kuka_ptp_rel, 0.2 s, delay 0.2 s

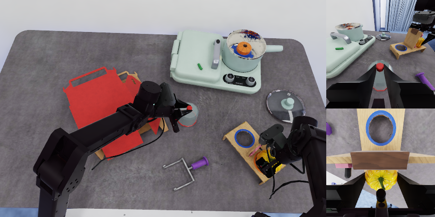R joints -24 79 53 -60 -5 -56, 218 -387 68, 7 6 -100, 53 -85 -1, 78. L joints -36 121 83 10 36 18, 396 -117 117, 22 -89 -40, -97 -24 0, 19. Camera 0 2 850, 48 -4 -88, -2 -100 3

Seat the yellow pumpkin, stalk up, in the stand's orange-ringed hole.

R: GRIP(87.8)
L: GRIP(0.0)
